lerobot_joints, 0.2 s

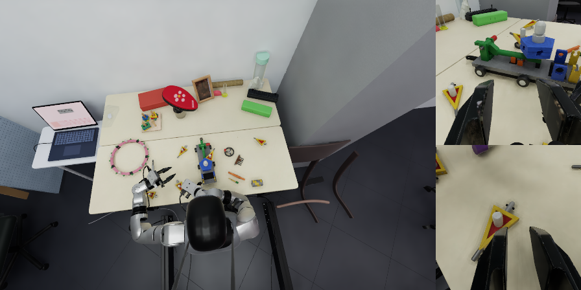R joints -37 -5 53 -21 54 59 -40, 214 130 56, 50 67 -55, 81 -59 2, 20. L joints -11 60 -4 13 -51 -7 -69, 276 187 121, 49 -86 -14, -87 -49 0, 37. Camera 45 -41 994, 38 -2 -93, -9 -100 -2
{"right_j1.pos": -37.4, "right_j2.pos": -4.8, "right_j3.pos": 53.0, "right_j4.pos": -21.1, "right_j5.pos": 54.4, "right_j6.pos": 59.0, "right_j7.pos": -40.4, "right_grip.pos": 24, "left_j1.pos": -10.6, "left_j2.pos": 60.1, "left_j3.pos": -3.5, "left_j4.pos": 12.7, "left_j5.pos": -51.4, "left_j6.pos": -6.8, "left_j7.pos": -68.9, "left_grip.pos": 46}

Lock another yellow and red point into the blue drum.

{"right_j1.pos": -35.1, "right_j2.pos": -3.4, "right_j3.pos": 58.0, "right_j4.pos": -18.6, "right_j5.pos": 49.1, "right_j6.pos": 53.1, "right_j7.pos": -40.1, "right_grip.pos": 22, "left_j1.pos": -10.6, "left_j2.pos": 60.1, "left_j3.pos": -3.5, "left_j4.pos": 12.7, "left_j5.pos": -51.4, "left_j6.pos": -6.8, "left_j7.pos": -68.9, "left_grip.pos": 46}
